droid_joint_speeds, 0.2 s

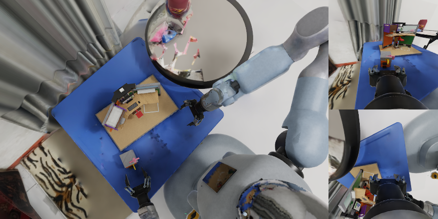R joints 35 28 -111 124 -117 21 -3, 300 -123 111, 19 45 -87, -93 38 0, 76. L joints 28 -20 84 -110 -47 -35 -42, 299 220 53, 80 -33 -50, -37 -93 1, 78. Camera 267 52 1304, 10 -11 -99, -73 -69 0

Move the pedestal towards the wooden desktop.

[0.00, 0.00, 0.00, 0.00, 0.00, 0.00, 0.00, 0.25, 0.01, -0.23, -0.05, 0.16, -0.07, 0.00, -0.12, 0.25]
